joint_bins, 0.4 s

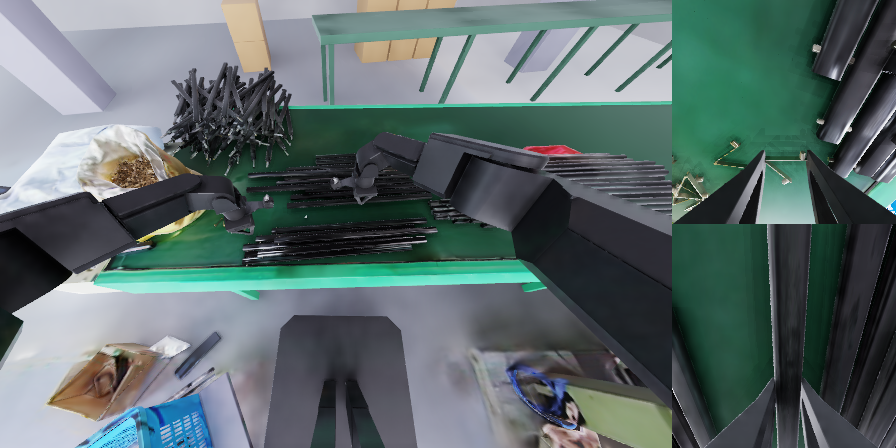R joints -63 6 83 -37 -38 58 53, 633 -59 24, -2 0 -100, 99 10 -2, 19. L joints 45 -50 -70 80 50 -35 -66, 510 308 28, -1 0 -100, -92 -39 1, 34. Torso joints 47. Base. Camera 218 26 554, 51 0 -86, 1 -100 0

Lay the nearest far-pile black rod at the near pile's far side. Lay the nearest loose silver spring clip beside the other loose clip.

125 129 127 127 127 128 128 26 129 126 129 130 129 128 128 79 128 128 128 128
